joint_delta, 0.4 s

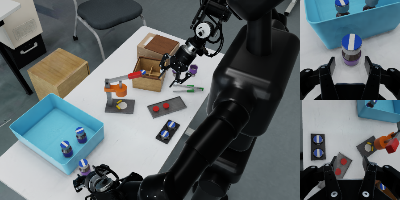R joints 121 -27 -32 121 99 -22 14, 313 -24 223, 35 43 -83, 93 -12 33, 56. L joints -26 53 -27 -60 -72 -5 24, 419 412 43, 70 -31 -65, -42 -91 -1, 61. Camera -55 756 1068, 33 -58 -75, -86 -50 1

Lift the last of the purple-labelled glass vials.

R500500500500500500500501 L466426507586516501515459
